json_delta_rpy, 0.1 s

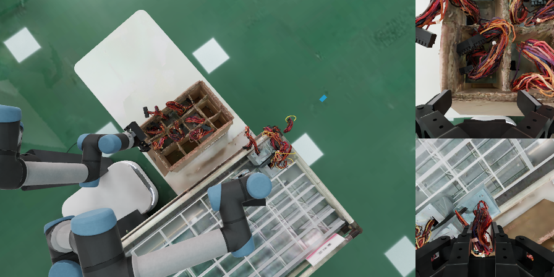R 753 -402 358, -1 1 -100, -80 61 1, 20. L 517 50 125, 35 0 -94, 0 -100 0, 85. Camera 666 -266 1469, 7 8 -99, 78 -62 0

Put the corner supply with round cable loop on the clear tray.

{"right": {"position": {"x": 0.5, "y": -0.4, "z": -8.2}, "grip": 0.00}}
